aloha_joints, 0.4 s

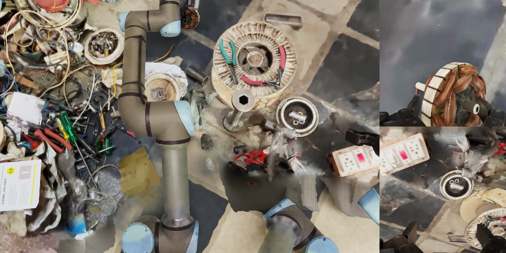R joints 45 -127 111 -95 -71 -40, 372 -361 412, 47 1 -88, 0 100 1, 87. L joints -84 -156 -32 295 78 -79, 964 209 72, 31 -19 -93, -94 8 -32, 80. Camera 155 101 1280, 23 5 -97, 7 -100 -4
[-1.471, -2.720, -0.552, 5.141, 1.353, -1.387, 0.91, 0.794, -2.216, 1.930, -1.652, -1.238, -0.694, 0.99]

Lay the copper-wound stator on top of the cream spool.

[-1.468, -2.669, -0.582, 5.119, 1.352, -1.385, 0.45, 0.794, -2.216, 1.930, -1.652, -1.238, -0.694, 1.00]
